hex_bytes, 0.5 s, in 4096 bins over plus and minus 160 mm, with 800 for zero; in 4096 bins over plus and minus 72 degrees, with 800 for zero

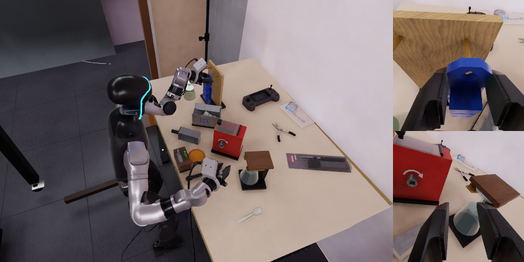R 106 775 469, 59 19 79, 79 -34 -51, 30. L 66 752 961, 80 46 37, 42 -1 -91, 36. Camera 965, 0 77 64, 100 0 0

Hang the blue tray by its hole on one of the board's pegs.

800800800800800800A088288088A1800800800FFF
